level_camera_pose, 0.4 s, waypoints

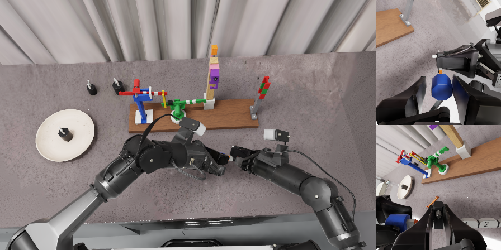R 129 662 255, -63 51 59, 73 65 21, 14. L 72 639 227, 73 66 19, 62 -51 -59, 40. Camera 852, 0 89 45, 100 0 0
R532666314437551559573565521014 L518660307573566519562449441040

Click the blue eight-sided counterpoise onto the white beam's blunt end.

R533666314439552559574563521000 L518659307574565520561449440041
